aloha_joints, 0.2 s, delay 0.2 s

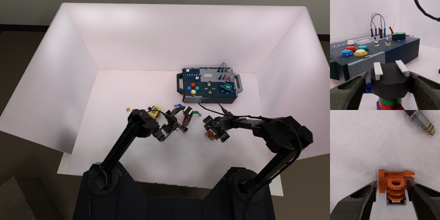R joints 17 16 48 -2 24 71, 261 -205 27, 2 0 -100, -76 -65 -2, 41. L joints -45 50 32 -1 -84 2, 361 -67 87, 71 -71 3, -70 -71 -3, 54. Camera -13 37 922, 42 2 -91, 4 -100 -1
[-0.784, 0.866, 0.559, -0.013, -1.459, 0.039, 0.79, 0.301, 0.288, 0.831, -0.036, 0.423, 1.234, 0.59]

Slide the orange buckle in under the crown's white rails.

[-0.778, 0.866, 0.561, -0.009, -1.458, 0.040, 0.58, 0.301, 0.302, 0.832, -0.041, 0.420, 1.242, 0.60]
